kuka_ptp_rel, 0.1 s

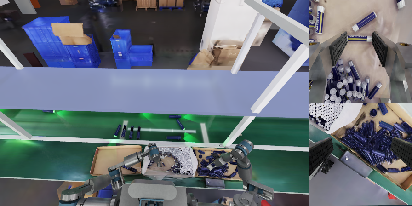R joints 142 -47 -94 -116 72 140 1, 334 -410 217, 20 6 -98, 59 -80 7, 92. L joints -118 -108 155 -79 -21 96 16, 390 -32 20, 2 -18 -98, -100 -6 -1, 42. Camera -58 -16 1302, 67 4 -74, 4 -100 -1

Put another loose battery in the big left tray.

R: GRIP(92.7)
L: PTP_REL {A1 0.00, A2 0.00, A3 0.00, A4 0.01, A5 -0.04, A6 0.00, A7 0.06}
L: GRIP(0.0)
